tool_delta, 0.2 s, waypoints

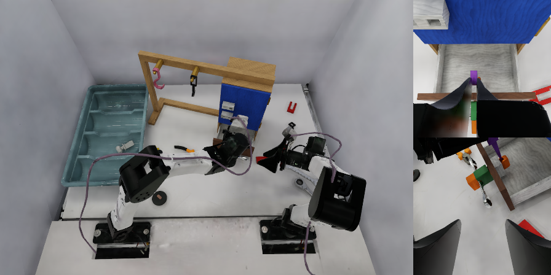R 237 836 429, -87 24 44, 50 39 77, 59. L 122 809 511, 24 35 90, 97 0 -26, 8. Camera 942, 1 85 53, 100 -1 0

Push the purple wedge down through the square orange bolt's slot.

R500500500500500500501 L505502501500502498492
